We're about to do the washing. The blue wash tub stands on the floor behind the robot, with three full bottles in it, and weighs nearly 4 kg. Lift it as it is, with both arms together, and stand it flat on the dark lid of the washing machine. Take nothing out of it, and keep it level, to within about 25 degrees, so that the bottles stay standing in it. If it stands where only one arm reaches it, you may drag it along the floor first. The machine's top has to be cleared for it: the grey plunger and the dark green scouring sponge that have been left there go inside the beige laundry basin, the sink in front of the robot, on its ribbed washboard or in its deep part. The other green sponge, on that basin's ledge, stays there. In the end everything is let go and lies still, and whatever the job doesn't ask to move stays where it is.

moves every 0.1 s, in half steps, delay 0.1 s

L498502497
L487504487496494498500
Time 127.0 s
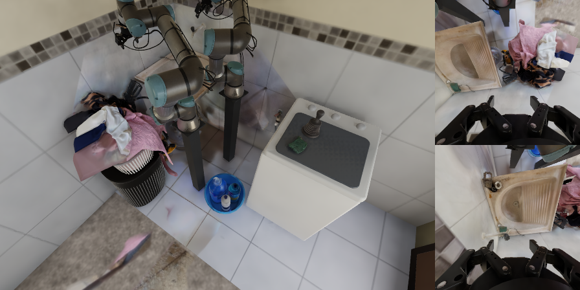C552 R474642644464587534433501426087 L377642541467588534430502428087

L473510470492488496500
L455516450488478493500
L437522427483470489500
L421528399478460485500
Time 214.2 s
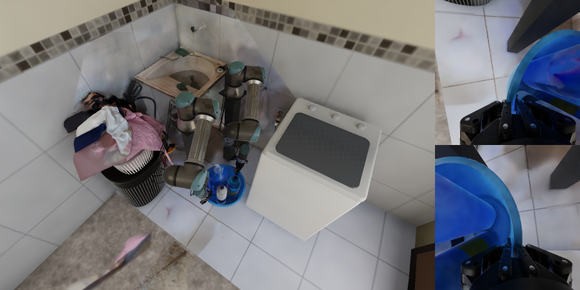C552 R545895474486598484565522573007 L483895416519596522564471571009

R503450486 L491452494
R503450486498506501493 L491452494
R503450486 L491452494497506499491
R503448486 L491450494
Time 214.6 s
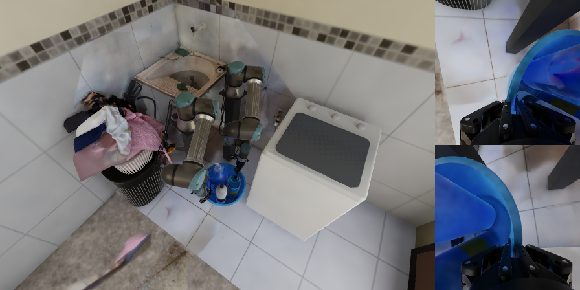C552 R545889473485598484566522572007 L483889416519596521565471570009

R502448484500504500493 L493450493
R502450484500504500493 L493454493498506501491
R503452486 L493454493
R503452486500504500493 L493454493
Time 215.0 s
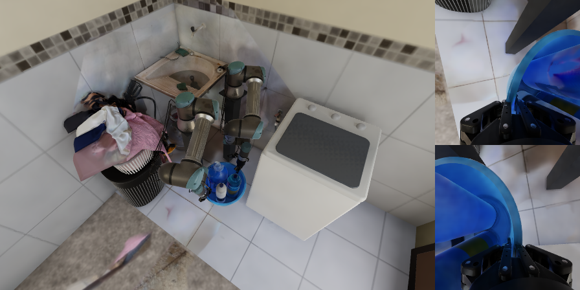C552 R545883472485598484567522571007 L482883416520596520566472569009

R503452486 L493452493500504500491
R503450486500504500493 L493452493
R503450486 L493452493500504500491
R503448486500504500493 L493452493
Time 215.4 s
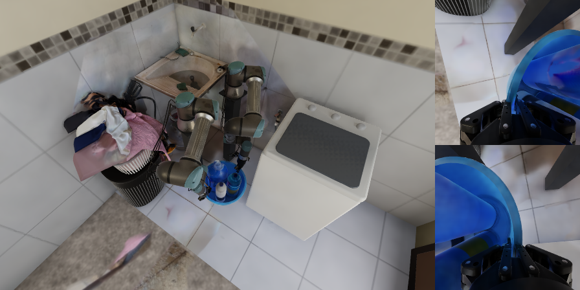C552 R546878470485598484568522570007 L481878416520596521568472568009

R504448488 L494450492498504501491
R504452488499504498493 L496454493
R504452488 L494454492497504499491
R502452489499504498493 L494454492
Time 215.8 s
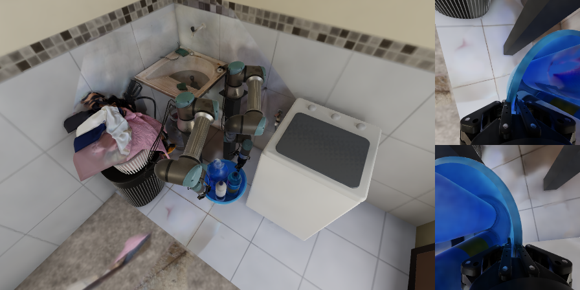C552 R546872469484598485569522569007 L481872415520596520568471567009

R504450488 L494452492
R504450488 L496450491
R504448488500504500493 L496450491500504500491
R504448488 L496450491
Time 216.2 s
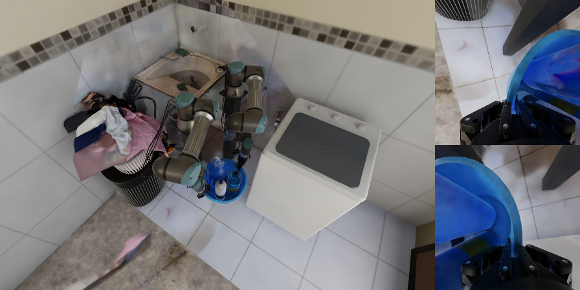C552 R546866468485598484570522568007 L481866415521596520569471566009

R502448489 L494450492
R502452489 L496454493
R502452489 L496454491
R503452491 L496454491
